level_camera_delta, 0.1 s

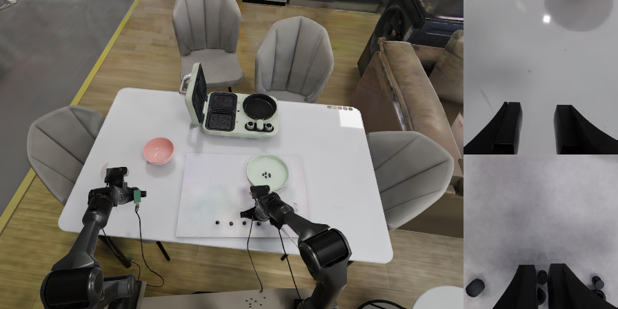R 135 996 391, -3 98 19, 100 1 9, 7. L -338 886 425, -4 88 47, 100 1 8, 24. Camera 1029, 2 83 56, 100 -3 0

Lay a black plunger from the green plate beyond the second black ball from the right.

R499512495497500498496 L500500500500500500499
